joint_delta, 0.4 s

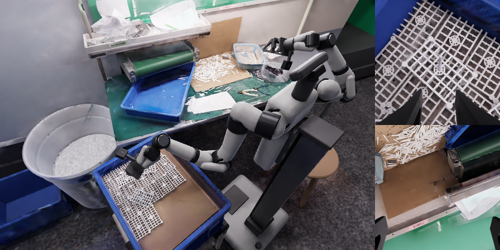R joints 45 70 127 -142 27 -41 -87, 278 -251 403, 79 0 -61, 29 88 37, 89. L joints 3 11 50 -118 -55 76 -72, 344 584 77, 48 34 -81, 50 -86 -7, 29. Camera -212 714 983, 50 -43 -75, -65 -76 0

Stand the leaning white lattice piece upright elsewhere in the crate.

R500500500500500500500499 L468464509540475454521501
